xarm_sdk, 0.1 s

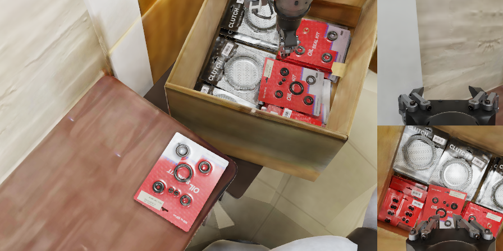R 401 -442 41, -6 -11 -99, 81 -58 2, 26. L 421 341 152, 94 -23 -27, -24 -97 1, 90. Camera 148 32 857, 28 -22 -94, -61 -79 0
right.set_servo_cartesian([401.0, -441.8, 41.2, 179.0, 7.4, 54.1])
right.set_gripper_position(248)
left.set_servo_cartesian([420.5, 340.8, 151.9, 177.1, -74.5, -10.8])
left.set_gripper_position(850)

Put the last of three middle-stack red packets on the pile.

right.set_servo_cartesian([395.2, -446.8, 28.9, 179.2, 6.3, 53.0])
right.set_gripper_position(543)
